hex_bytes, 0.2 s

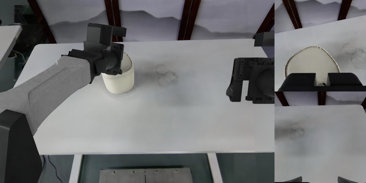R 272 394 274, 0 68 73, 100 1 -1, 74. L -89 477 453, 20 62 75, 96 1 -26, 0. Camera 621, -2 81 59, 100 3 0

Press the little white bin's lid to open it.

8008008008008008000008EB8107007F377280DFFF
